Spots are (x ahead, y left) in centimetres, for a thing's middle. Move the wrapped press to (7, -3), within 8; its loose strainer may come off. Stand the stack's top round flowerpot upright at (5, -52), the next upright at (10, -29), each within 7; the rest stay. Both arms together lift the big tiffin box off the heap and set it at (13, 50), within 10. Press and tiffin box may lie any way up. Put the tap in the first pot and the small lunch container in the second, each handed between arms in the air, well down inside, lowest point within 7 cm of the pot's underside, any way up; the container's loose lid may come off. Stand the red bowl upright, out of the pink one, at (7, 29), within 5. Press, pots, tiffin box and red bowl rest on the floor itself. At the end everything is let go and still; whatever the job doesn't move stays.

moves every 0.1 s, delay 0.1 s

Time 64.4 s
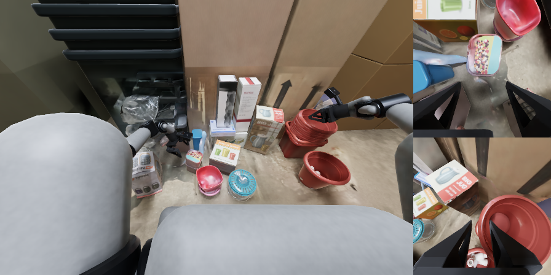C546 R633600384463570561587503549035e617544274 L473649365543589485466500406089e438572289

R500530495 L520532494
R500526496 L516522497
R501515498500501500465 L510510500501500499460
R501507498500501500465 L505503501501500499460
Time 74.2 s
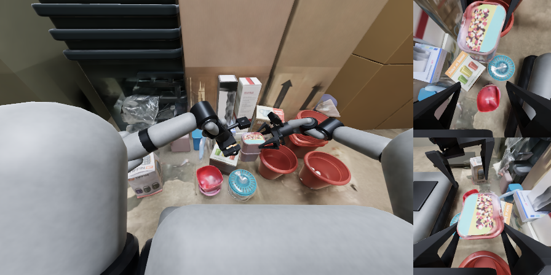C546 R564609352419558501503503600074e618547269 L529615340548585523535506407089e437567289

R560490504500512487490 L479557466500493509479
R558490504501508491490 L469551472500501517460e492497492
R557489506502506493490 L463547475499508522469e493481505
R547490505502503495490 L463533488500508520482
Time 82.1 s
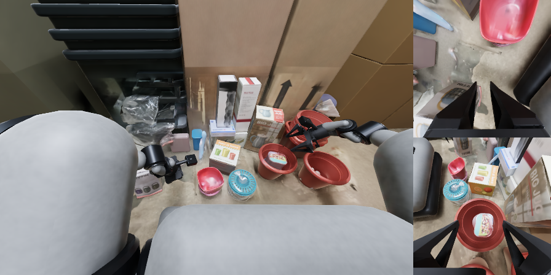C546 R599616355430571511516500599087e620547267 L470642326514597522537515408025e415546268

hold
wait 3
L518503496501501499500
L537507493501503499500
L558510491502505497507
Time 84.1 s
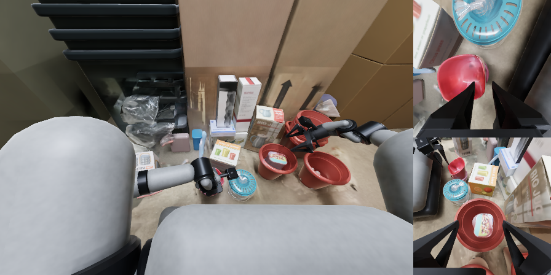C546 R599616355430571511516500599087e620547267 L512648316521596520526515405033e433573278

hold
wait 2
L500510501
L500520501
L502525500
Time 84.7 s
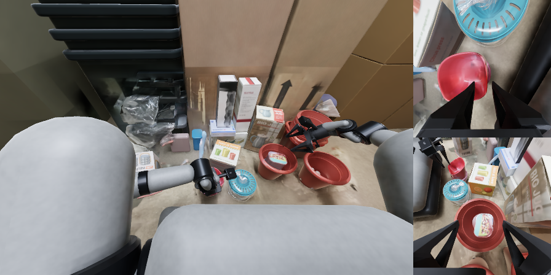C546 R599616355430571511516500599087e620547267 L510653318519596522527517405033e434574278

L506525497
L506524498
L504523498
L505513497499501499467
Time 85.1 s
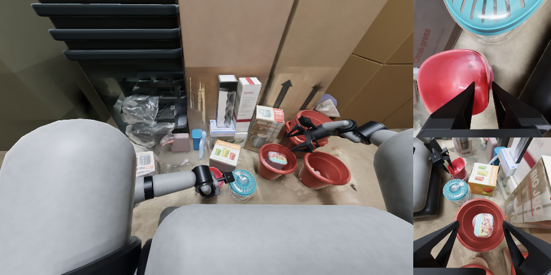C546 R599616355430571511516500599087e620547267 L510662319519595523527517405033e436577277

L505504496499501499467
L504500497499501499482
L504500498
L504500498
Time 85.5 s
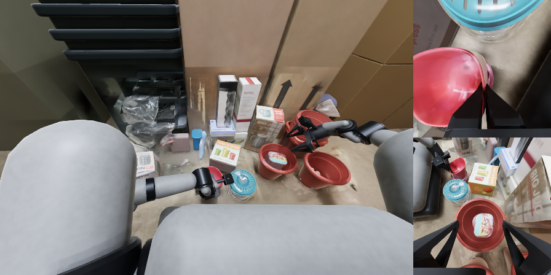C546 R599616355430571511516500599087e620547267 L510664318519596522527517405003e437578277

L503500498
L502493499
L501486499
L500479499
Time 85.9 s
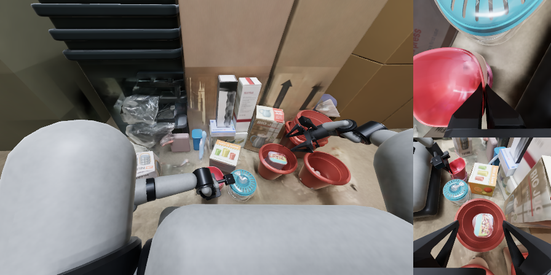C546 R599616355430571511516500599087e620547267 L513661318522595523526517405003e436577278

L497478500
L495472501
L496466501
L495467504
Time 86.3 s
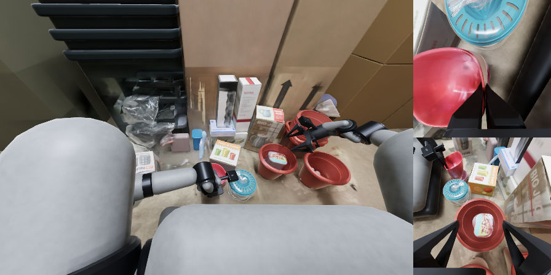C546 R599616355430571511516500599087e620547267 L513650316522595520525515404003e434574279

L494472505
L494485503
L496495503
L495500502
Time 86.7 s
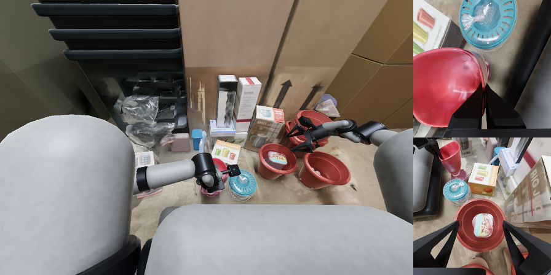C546 R599616355430571511516500599087e620547267 L513642317522595521525515404003e433572279

L495500502
L495500502
L495500502
L496500502
L498500501
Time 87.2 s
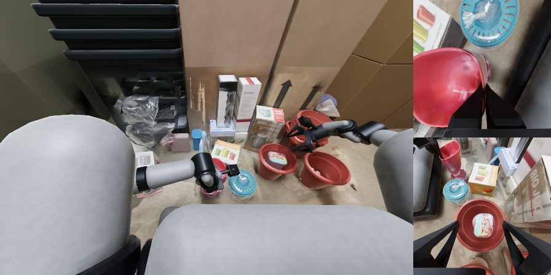C546 R599616355430571511516500599087e620547267 L512643317521595521525516405003e432571279

hold
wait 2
L485500504
L470500507500499500498
L454501509
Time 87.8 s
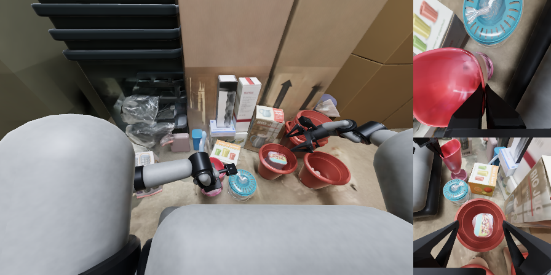C546 R599616355430571511516500599087e620547267 L508642318521595523526517405003e430568278

L447502510499498500498
L442501512
L443501511499498501498
L443507511
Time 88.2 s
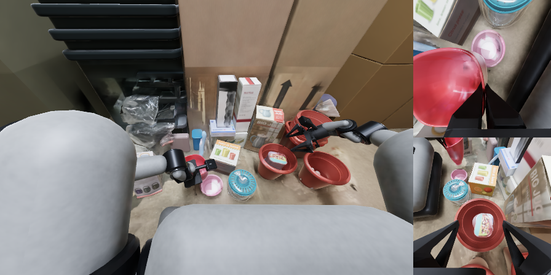C546 R599616355430571511516500599087e620547267 L489642322521595522529515405003e419555272

L443512511500498502498
L457532505
L474548501
L493548492497501499498
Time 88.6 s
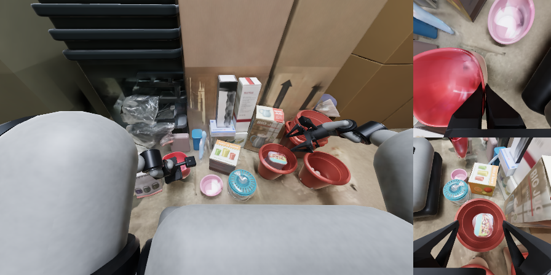C546 R599616355430571511516500599087e620547267 L466652329517595525532519407003e415549268

L506536491497501498498
L509522498
L507516501
L503510499500502499524
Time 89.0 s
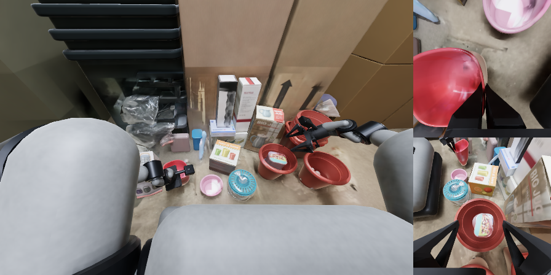C546 R599616355430571511516500599087e620547267 L467662327518596523532516407003e417556268

L503506497499502499524
L503503498499501500517
L502503498
L503503498
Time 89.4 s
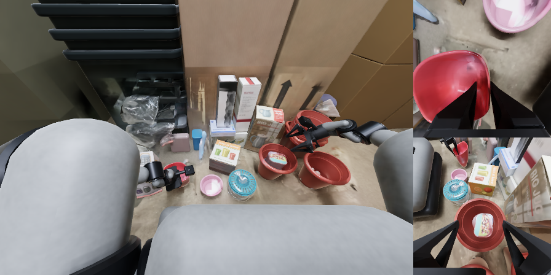C546 R599616355430571511516500599087e620547267 L467663327519595523532516407025e418557268

L503503498
L502503498
L500489496
L498475495
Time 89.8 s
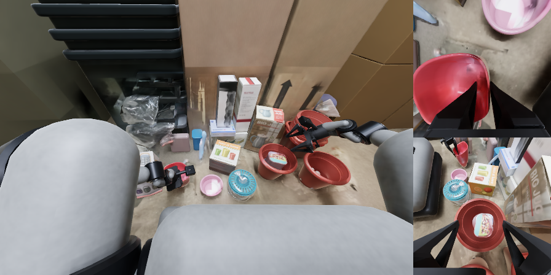C546 R599616355430571511516500599087e620547267 L468662327519595523531516406025e417556268

L497461497
L493458497
L494464496
L494471496
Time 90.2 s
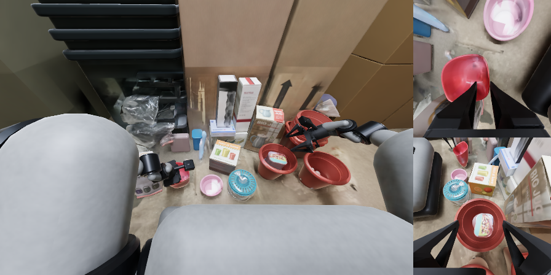C546 R599616355430571511516500599087e620547267 L467646327519595524530517406025e414546266

L496485496
L498496497
L499501496
L499501496
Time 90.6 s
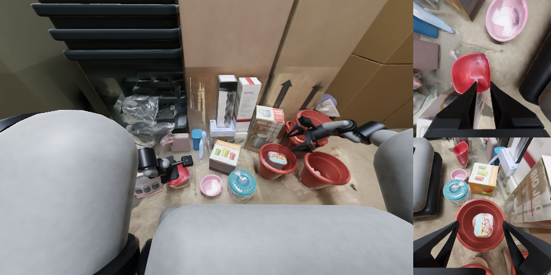C546 R599616355430571511516500599087e620547267 L467642327519595524530518406025e413542265

L499501496
L499501496
L499501497
hold
hold
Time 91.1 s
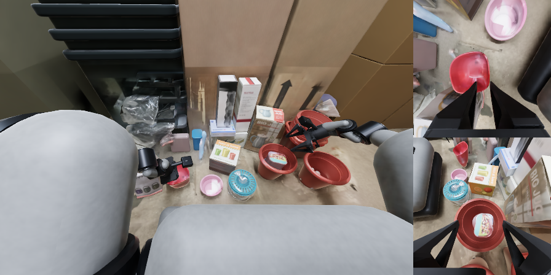C546 R599616355430571511516500599087e620547267 L466643326519596523531516406025e413542265

hold
hold
hold
hold
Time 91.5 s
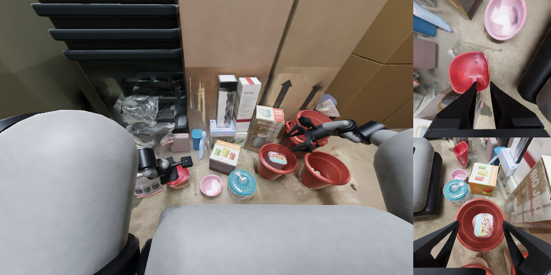C546 R599616355430571511516500599087e620547267 L466643326519596523531516406025e413542265

hold
hold
hold
hold
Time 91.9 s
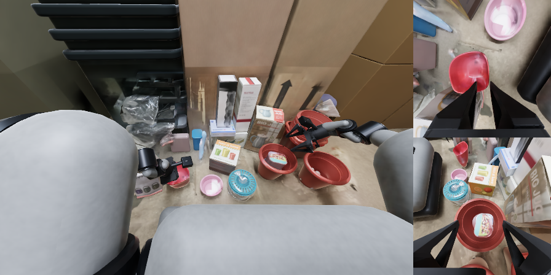C546 R599616355430571511516500599087e620547267 L466642326519596523531516406025e413542265

hold
hold
hold
hold
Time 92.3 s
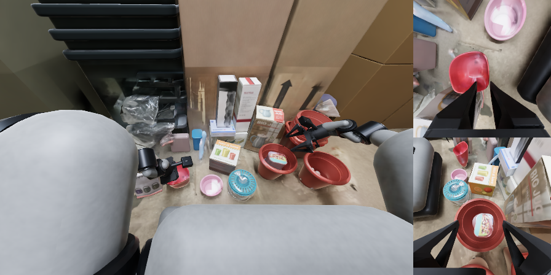C546 R599616355430571511516500599087e620547267 L466642326519596523531516406025e413542265

done
